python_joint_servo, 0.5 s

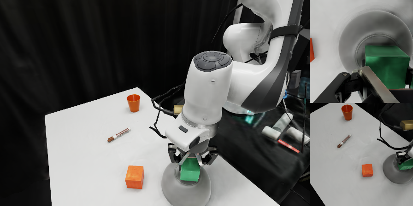R joints 30 14 -10 -139 1 153 -35, 466 160 107, -1 -1 -100, -81 59 0, 49. Camera 705 357 554, -43 -71 -56, -85 53 -2
arm.servo_j([0.526, 0.247, -0.181, -2.423, 0.025, 2.676, -0.610])
arm.gripper.move(0.049)

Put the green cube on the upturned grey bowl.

arm.servo_j([0.520, 0.230, -0.183, -2.424, 0.023, 2.666, -0.613])
arm.gripper.move(0.009)
